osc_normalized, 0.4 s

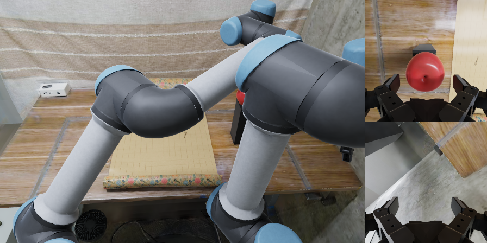R 226 -517 297, -21 -23 -95, 73 -68 1, 85. L 572 -317 289, 0 -1 -100, 0 100 -1, 85. Camera -203 -12 817, 74 -5 -67, -7 -100 0

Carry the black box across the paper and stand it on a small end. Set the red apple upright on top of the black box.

[0.000, 0.000, 0.000, 0.000, 0.000, 0.000, -1.00, -0.160, 0.159, 0.190, 0.000, 0.000, 0.000, -1.00]
